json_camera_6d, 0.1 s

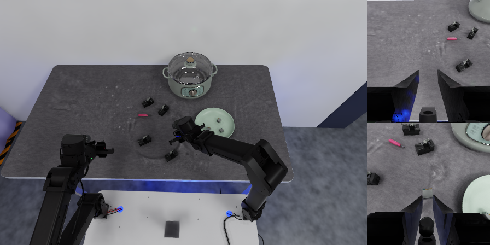R -8 38 957, -32 -15 94, 88 -41 23, 16. L -338 81 816, 1 -33 94, 100 1 -1, 32. Camera 926, -1 -52 -86
{"right": {"position": [-0.008, 0.038, 0.957], "rotation": [-0.349, -0.899, -0.266, 0.882, -0.411, 0.231], "gripper": 0.016}, "left": {"position": [-0.338, 0.081, 0.816], "rotation": [0.005, -0.944, -0.331, 1.000, 0.009, -0.011], "gripper": 0.032}}

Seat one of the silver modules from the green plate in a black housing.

{"right": {"position": [-0.039, 0.047, 0.946], "rotation": [-0.332, -0.899, -0.287, 0.887, -0.401, 0.231], "gripper": 0.003}, "left": {"position": [-0.338, 0.081, 0.816], "rotation": [0.005, -0.944, -0.329, 1.000, 0.009, -0.011], "gripper": 0.032}}
